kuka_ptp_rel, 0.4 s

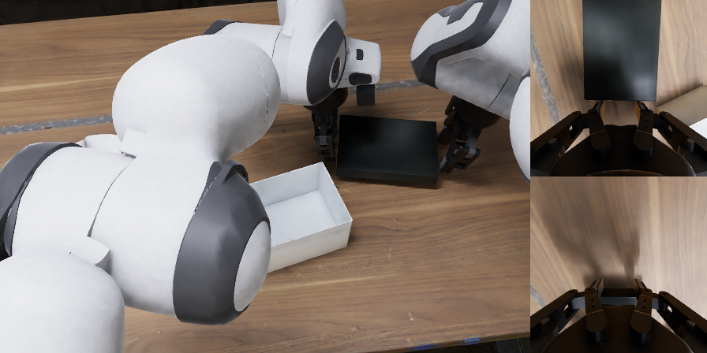R joints 2 31 -13 -115 28 142 28, 592 -335 38, 2 18 -98, -97 26 2, 51. L joints -25 55 -6 -72 -6 128 34, 640 -153 38, -6 -16 -99, -97 24 2, 51. Camera 15 45 879, 56 -8 -83, -14 -99 0

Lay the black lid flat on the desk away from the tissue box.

R: PTP_REL {A1 -0.77, A2 0.80, A3 0.62, A4 0.02, A5 0.42, A6 0.89, A7 -0.79}
R: GRIP(51.0)
L: PTP_REL {A1 0.35, A2 0.48, A3 -0.06, A4 -0.36, A5 -0.08, A6 0.90, A7 0.72}
L: GRIP(51.0)
